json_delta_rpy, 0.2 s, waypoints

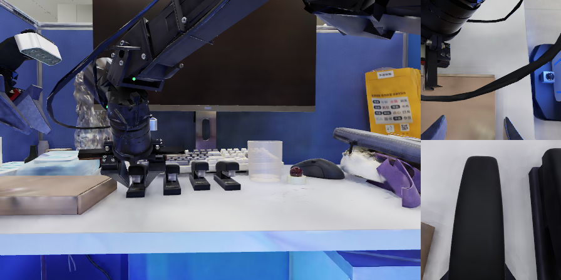R 472 132 19, 64 11 -76, 18 -98 1, 32. L 355 244 118, 1 -70 -71, -100 -4 2, 46. Camera -32 -5 117, 100 1 -4, 1 -100 0

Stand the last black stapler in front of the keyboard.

{"right": {"position": {"x": 0.5, "y": -0.3, "z": -0.1}, "grip": 0.47}, "left": {"position": {"x": -0.1, "y": 0.0, "z": -0.2}, "rotation": {"roll": 0.1, "pitch": -0.1, "yaw": 0.0}}}
